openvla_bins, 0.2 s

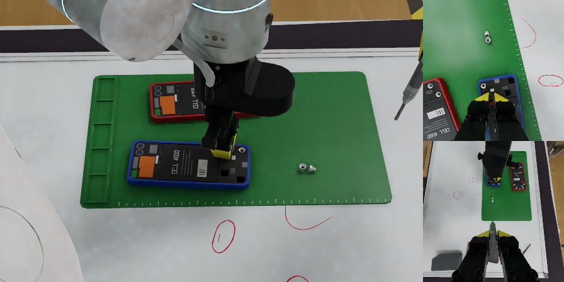R 250 -91 969, -22 68 70, -2 -72 70, 14. L 21 10 1096, 0 68 73, -25 71 -66, 8. Camera 846, 0 -68 -73

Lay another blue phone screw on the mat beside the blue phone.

128 128 128 128 128 128 0 128 128 128 128 128 128 6
